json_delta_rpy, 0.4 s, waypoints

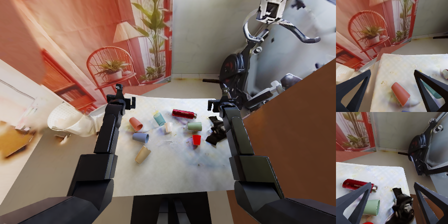R 600 -284 280, 83 -10 -55, -2 -99 14, 99. L 610 283 300, 85 10 -52, 1 -98 -18, 100. Base. Camera 217 24 808, 50 0 -87, 0 -100 0

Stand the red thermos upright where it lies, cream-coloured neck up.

{"right": {"position": {"x": 0.0, "y": 0.1, "z": 0.0}}, "left": {"grip": 0.99}, "base": {"forward": 17.4, "left": 0.2, "turn_left": 0.0}}
